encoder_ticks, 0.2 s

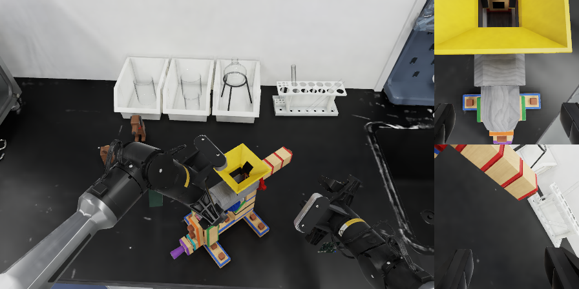R joints 17 83 -37 -7 -13 -46, 375 -174 167, 86 28 -43, 51 -43 74, 51. L joints -29 96 -87 -14 63 25, 326 61 210, 28 -38 -88, -78 -62 2, 81. Camera -1 24 766, 65 3 -76, 5 -100 0
2240,2988,1628,1968,1901,1525,51,1714,3138,1064,1889,2761,2333,81

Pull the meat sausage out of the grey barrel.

2225,3020,1660,1915,1791,1469,58,1703,3142,1049,1904,2731,2313,81
